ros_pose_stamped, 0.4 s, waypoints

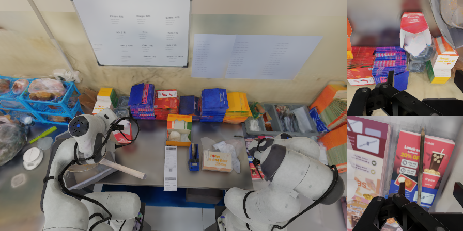R 320 -500 57, 0 1 -100, -25 97 1, 73. L 352 364 398, 51 3 -86, -1 100 3, 88. Camera -141 23 1230, 57 3 -82, 4 -100 -1
right_pose: {position: {x: 0.3199, y: -0.5003, z: 0.0571}, orientation: {x: -0.128, y: 0.992, z: 0.004, w: 0.002}}
right_gripper: {position: 0.0725}
left_pose: {position: {x: 0.3520, y: 0.3636, z: 0.3978}, orientation: {x: 0.000, y: 0.965, z: 0.014, w: 0.263}}
left_gripper: {position: 0.0884}

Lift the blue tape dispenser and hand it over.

right_pose: {position: {x: 0.3196, y: -0.5029, z: 0.0686}, orientation: {x: -0.129, y: 0.992, z: 0.001, w: -0.003}}
right_gripper: {position: 0.0839}
